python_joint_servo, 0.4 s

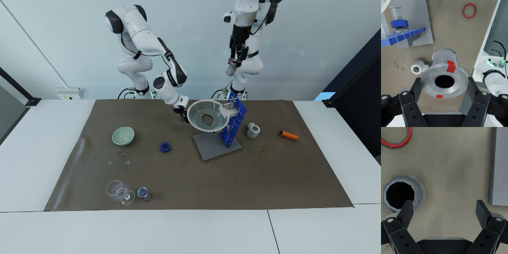R joints 10 0 27 -135 38 143 -104, 392 -27 80, -8 42 -90, 92 38 10, 87. L joints -17 -25 -15 -98 -2 74 52, 332 213 455, 3 6 -100, -98 -19 -4, 72. Camera 1044 -33 878, -59 3 -81, 2 100 2
right.servo_j([0.174, 0.001, 0.475, -2.356, 0.661, 2.491, -1.818])
right.gripper.move(0.087)
left.servo_j([-0.290, -0.438, -0.262, -1.707, -0.043, 1.295, 0.912])
left.gripper.move(0.072)

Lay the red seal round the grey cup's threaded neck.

right.servo_j([0.098, -0.012, 0.326, -2.448, 1.071, 2.220, -2.292])
right.gripper.move(0.088)
left.servo_j([-0.363, -0.148, -0.376, -1.325, 0.116, 1.219, 1.163])
left.gripper.move(0.032)
